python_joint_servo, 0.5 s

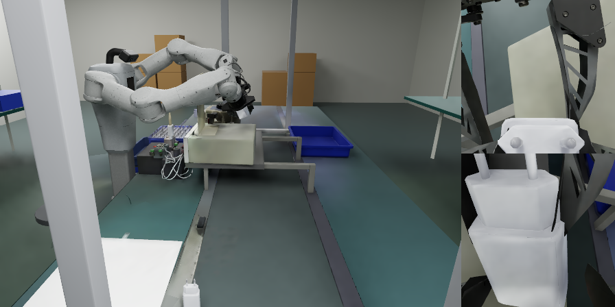R joints -13 -59 35 -57 16 10 75, 604 -73 321, 24 71 -66, 95 -2 33, 59. L joints 149 77 -131 -60 -79 -14 -46, 586 -57 346, 22 -69 -69, -86 20 -47, 38. Camera 645 -1523 624, -7 94 -32, 100 7 -1
right.servo_j([-0.221, -1.025, 0.605, -0.994, 0.271, 0.181, 1.316])
right.gripper.move(0.059)
left.servo_j([2.609, 1.340, -2.278, -1.048, -1.387, -0.236, -0.808])
left.gripper.move(0.038)

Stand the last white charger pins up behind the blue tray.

right.servo_j([-0.174, -0.934, 0.632, -0.991, 0.295, 0.157, 1.425])
right.gripper.move(0.060)
left.servo_j([2.576, 1.293, -2.271, -1.051, -1.386, -0.248, -0.855])
left.gripper.move(0.000)
